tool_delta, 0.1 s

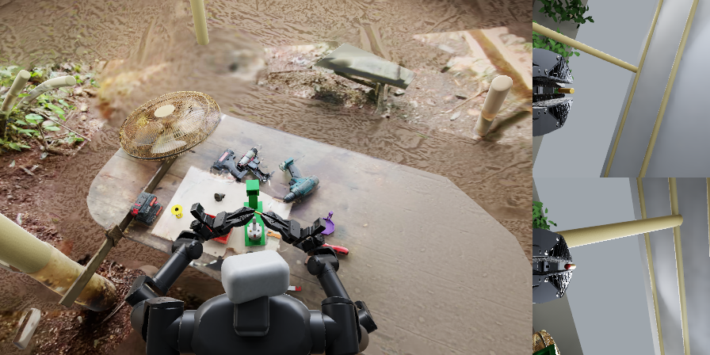R 11 1107 555, -81 -53 25, 12 26 96, 7. L -34 1102 562, 84 -54 6, -11 -28 -95, 17. Camera 1357, 2 83 55, 100 -2 0

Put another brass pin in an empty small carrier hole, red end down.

R500500500500500500493 L497500506500500500501
